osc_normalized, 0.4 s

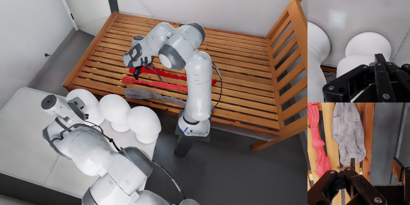R 450 -553 313, 7 7 -99, -2 100 7, 59. L 644 -77 395, 7 -21 -98, 96 27 2, 0. Camera 117 213 1290, 13 -50 -86, -97 -26 0

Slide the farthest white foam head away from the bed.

[0.576, 0.256, 0.244, 0.001, -0.058, 0.764, -0.36, 0.000, 0.000, 0.000, 0.000, 0.000, 0.000, 1.00]
